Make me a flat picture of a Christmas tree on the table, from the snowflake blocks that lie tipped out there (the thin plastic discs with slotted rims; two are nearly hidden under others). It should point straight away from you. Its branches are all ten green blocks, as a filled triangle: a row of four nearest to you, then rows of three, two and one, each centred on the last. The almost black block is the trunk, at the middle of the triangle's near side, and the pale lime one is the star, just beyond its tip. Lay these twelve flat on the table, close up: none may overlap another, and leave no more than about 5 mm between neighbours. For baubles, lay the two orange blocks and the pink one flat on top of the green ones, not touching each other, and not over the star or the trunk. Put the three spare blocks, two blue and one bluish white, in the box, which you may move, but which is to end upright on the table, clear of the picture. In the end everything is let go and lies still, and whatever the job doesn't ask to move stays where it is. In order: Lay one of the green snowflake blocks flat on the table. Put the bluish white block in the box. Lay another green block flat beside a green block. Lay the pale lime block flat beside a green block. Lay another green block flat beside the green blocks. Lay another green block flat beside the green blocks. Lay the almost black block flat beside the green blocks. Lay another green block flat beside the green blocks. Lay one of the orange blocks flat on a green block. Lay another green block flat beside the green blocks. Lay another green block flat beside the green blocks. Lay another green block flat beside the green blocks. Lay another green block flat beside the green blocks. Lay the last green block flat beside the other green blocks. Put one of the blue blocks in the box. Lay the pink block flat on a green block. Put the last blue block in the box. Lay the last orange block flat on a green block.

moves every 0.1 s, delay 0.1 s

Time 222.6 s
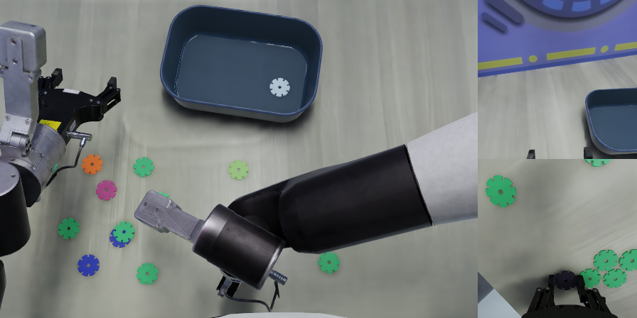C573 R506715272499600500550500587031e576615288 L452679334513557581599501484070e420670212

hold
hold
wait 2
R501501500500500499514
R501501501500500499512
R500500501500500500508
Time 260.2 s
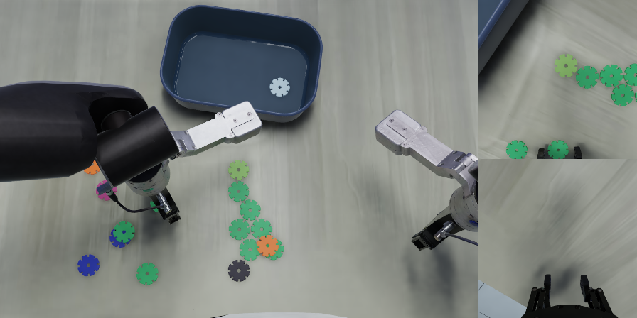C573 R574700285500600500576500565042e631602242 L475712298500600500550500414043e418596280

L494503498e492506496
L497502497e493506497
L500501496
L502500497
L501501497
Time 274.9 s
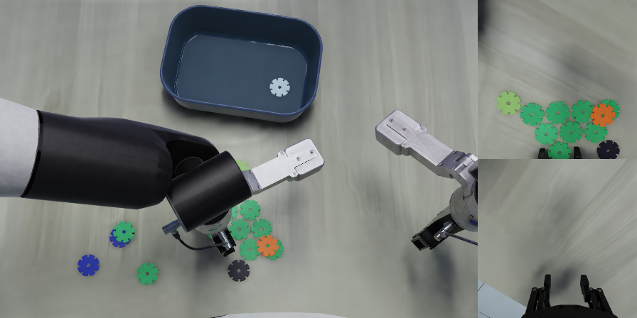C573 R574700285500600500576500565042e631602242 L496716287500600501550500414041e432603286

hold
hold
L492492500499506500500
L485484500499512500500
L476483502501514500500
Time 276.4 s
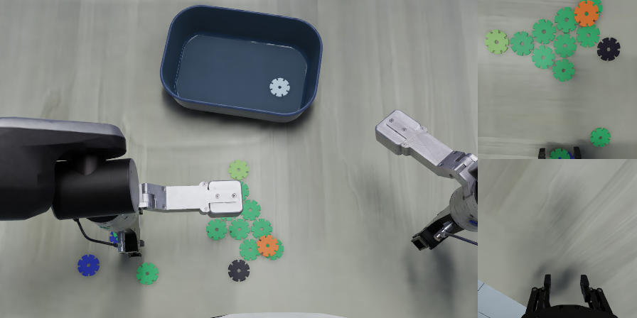C573 R574700285500600500576500565042e631602242 L465711287500600500509500400041e409593274

L493501500
L493501500
L493501501e488508492
L493501500e486510491
L495502498
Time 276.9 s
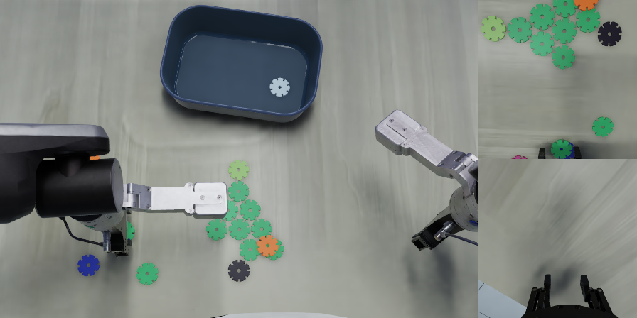C573 R574700285500600500576500565042e631602242 L461712287500600500509500400041e405594271

L496501499
L498500500
Le496503497
Le496503497
hold
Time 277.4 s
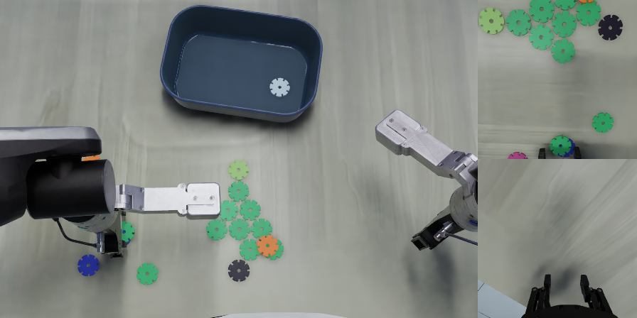C573 R574700285500600500576500565042e631602242 L460712287500600500509500400041e403596270

hold
hold
L501504500
L501509499
L501510499
L500507500e497511499
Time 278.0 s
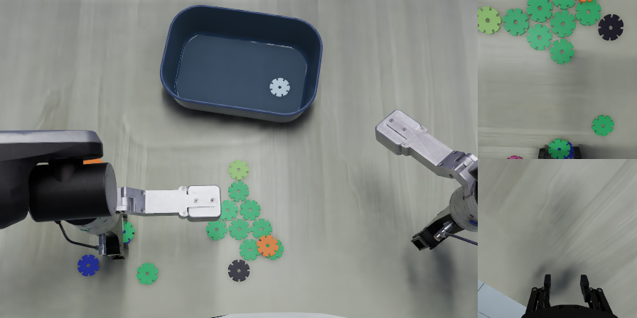C573 R574700285500600500576500565042e631602242 L460715286500600499509499400041e402598270

L500505501e496510498
L500504500
L500502501501499500484
L499501502501499500484
L500501499500500500490
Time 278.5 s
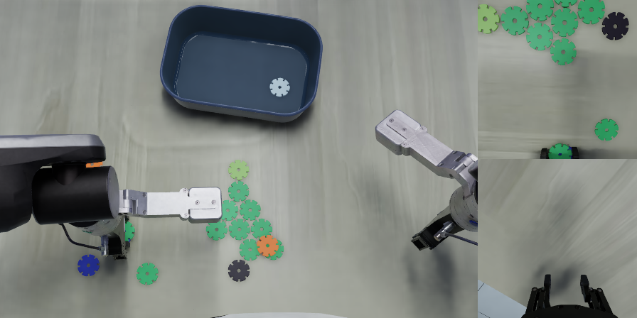C573 R574700285500600500576500565042e631602242 L460716287500600501509501400032e402601269

L500500499499500500493
L500500499499500500493
L500501501500500500493
L500483501
L500466501
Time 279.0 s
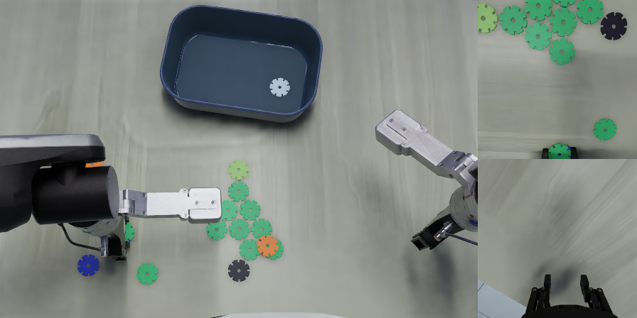C573 R574700285500600500576500565042e631602242 L460714286500600499509499400032e401600269

L501474503
L501491503
hold
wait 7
L513501498500495500490
L527501496500490500490
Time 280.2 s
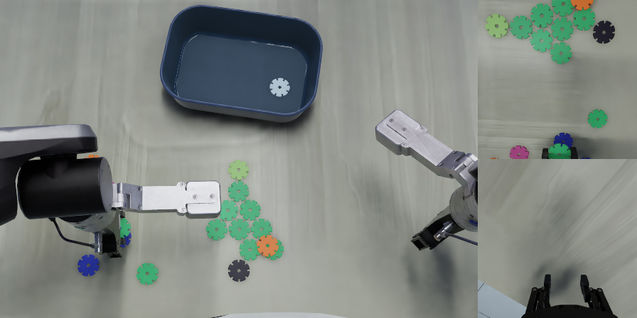C573 R574700285500600500576500565042e631602242 L462707286500600500513501401032e401598269

L535504492500491499504
L537505492500492499500e522520519
L534505492499493500490e526509520
L533504496500494500490
L535504494500493500504
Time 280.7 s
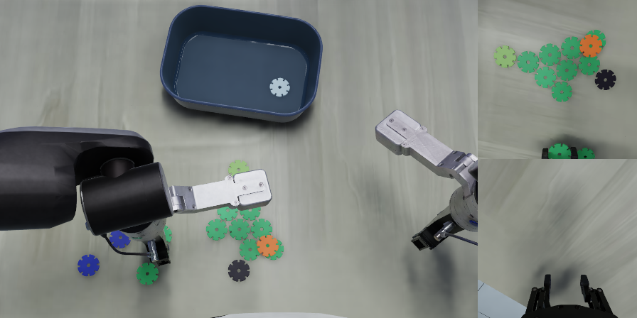C573 R574700285500600500576500565042e631602242 L479708283500600500529500404032e411606276

L533504494500494500500
L532504495500494499490e537490518
L528505496500494500490e536487516
L521504500502496501504
L518504499501496500500
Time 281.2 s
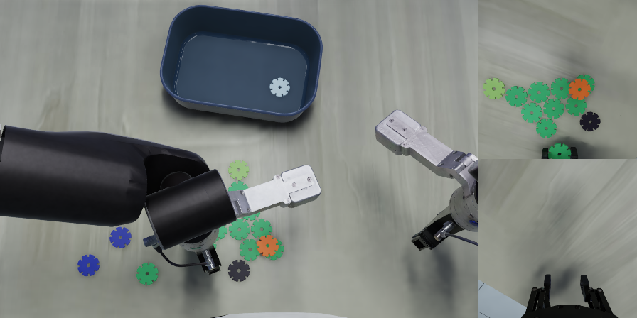C573 R574700285500600500576500565042e631602242 L494710281501600500540500409032e425605284

L512503498500497501490
L509506498500496500490e514499504
L508508499500495500504
L504508500500495501500
L504507501501495500490
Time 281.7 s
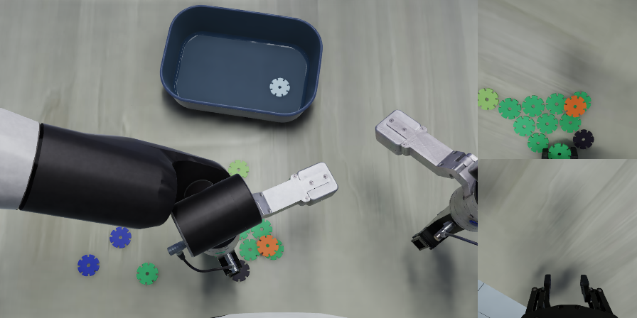C573 R574700285500600500576500565042e631602242 L499712280500600500548500412032e432606286

L502506499500497500490
L502507499500499500504
L502508499
L501508499500500501490
L500506500
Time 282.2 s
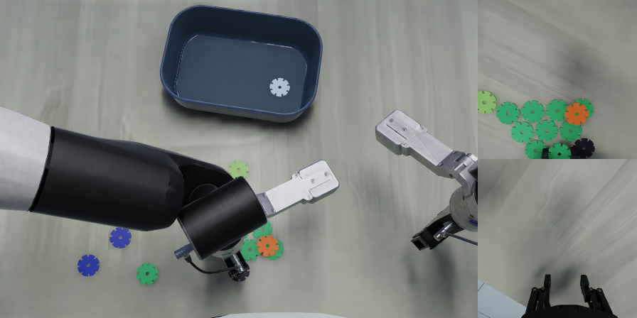C573 R574700285500600500576500565042e631602242 L500715280500600500550500413032e433608286

L500503500500500500504e498507499
L500502499e497506499
L500502500500499500490
hold
L500501500500500500504
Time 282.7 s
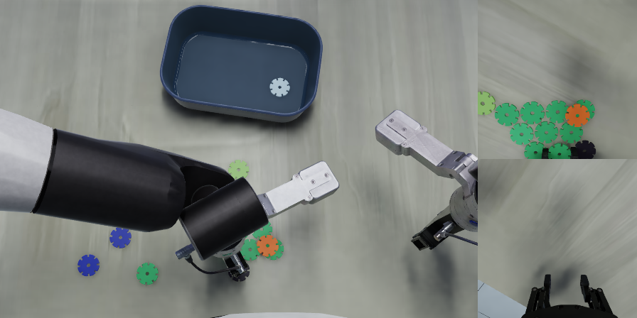C573 R574700285500600500576500565042e631602242 L500716280500600500550500414032e433609286

hold
L500501500500500500490
hold
hold
L500500500500500500504
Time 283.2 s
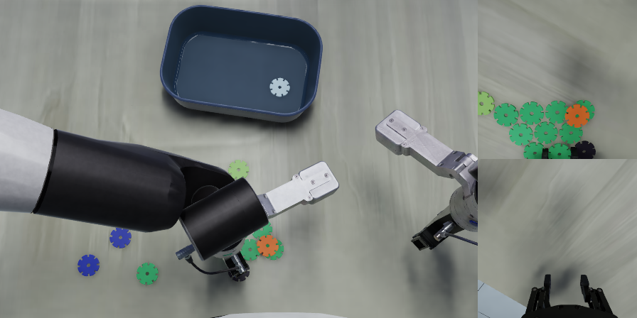C573 R574700285500600500576500565042e631602242 L500716280500600500550500414032e433609286

hold
L500500499500500500490
hold
L500500499500500500504
hold
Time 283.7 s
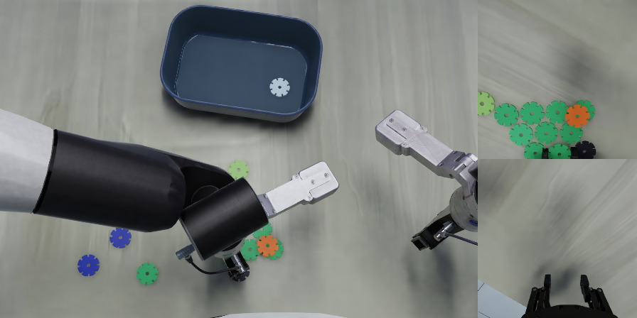C573 R574700285500600500576500565042e631602242 L500716280500600500550500414032e433609286

L501500499500500500490
L500499499500500500514
L500499499500500500513
L493491498500500500509
L486483497
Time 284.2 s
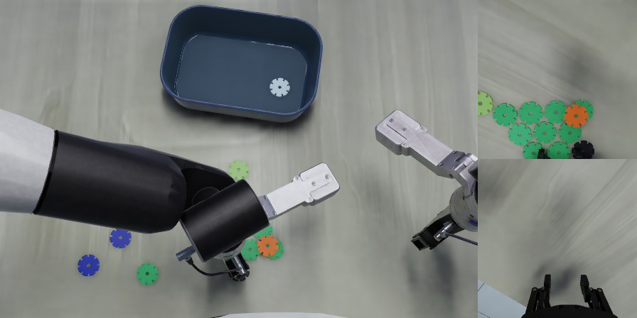C573 R574700285500600500576500565042e631602242 L499715278500600500550499413043e431608285

L477485497
L472490495
L468495492
L469498492e467501485
L469500492e468503484
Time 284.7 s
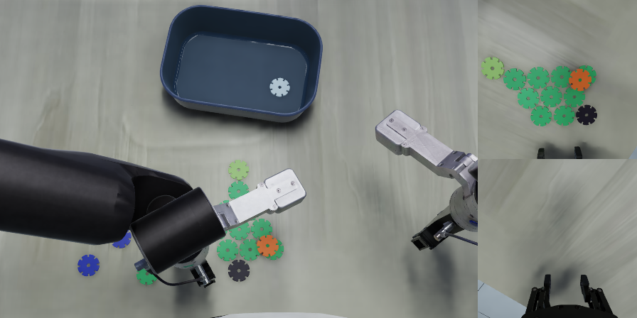C573 R574700285500600500576500565042e631602242 L485710275500600501550500413043e419605281

L473502491
L477502492
L482501494
L487500497
L489501498
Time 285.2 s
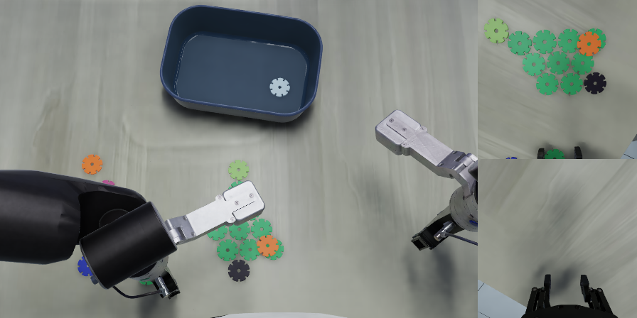C573 R574700285500600500576500565042e631602242 L475711272500600500550500414043e408605275

L490502498
L492502498
L493502498
L493503497
L492503497
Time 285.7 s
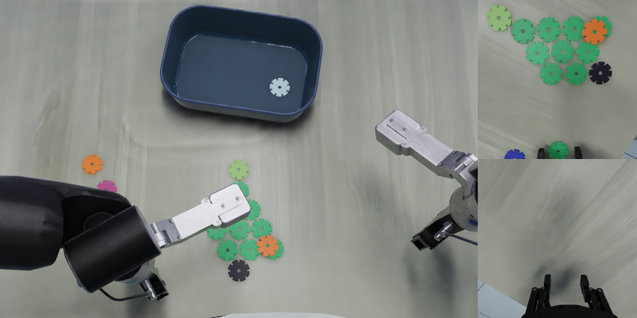C573 R574700285500600500576500565042e631602242 L472712271500600501550500414043e405605272

L493502497
L496501498
L498501498
hold
hold
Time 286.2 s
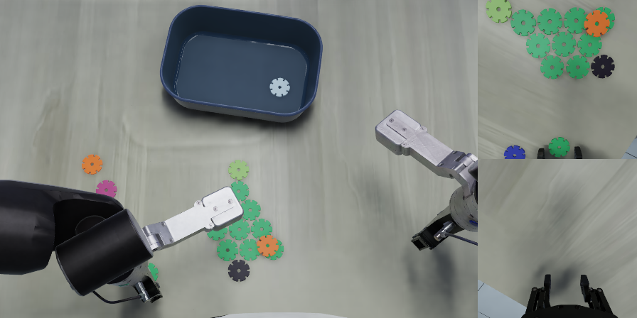C573 R574700285500600500576500565042e631602242 L470713270500600500550500414043e404606271

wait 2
L499505500
L500510500
L500510500
L500507500
L500505501
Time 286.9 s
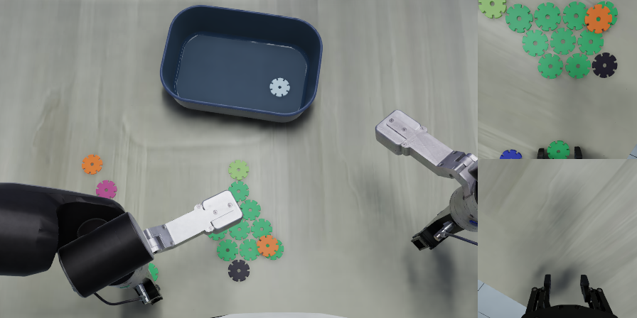C573 R574700285500600500576500565042e631602242 L470716270500600500550500413043e404608271

L500504501
L500502501500500500481
L500502501500500500481e498505498
L500502501500500500487e498505498
L500501500500499500493
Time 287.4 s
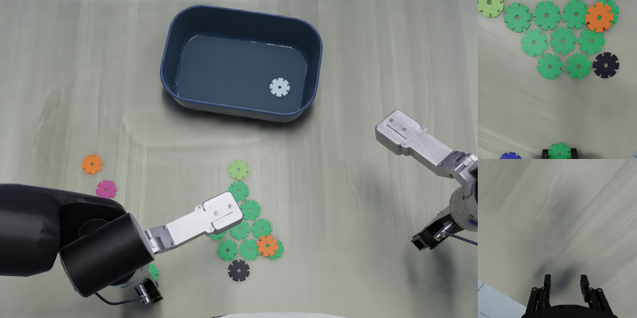C573 R574700285500600500576500565042e631602242 L470717270500600500550500413032e404609271

L500501501500499500493
L500501501500499500493
L505490502
L510480504
L510484507
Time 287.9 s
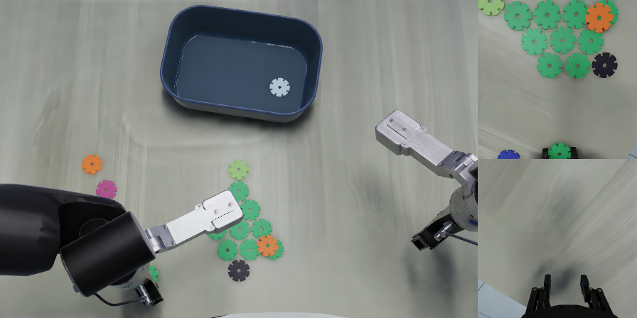C573 R574700285500600500576500565042e631602242 L471713270500600499551499414032e404608271

L504494506
L501498502
L501498502
L501499502
L501499502
L501499502
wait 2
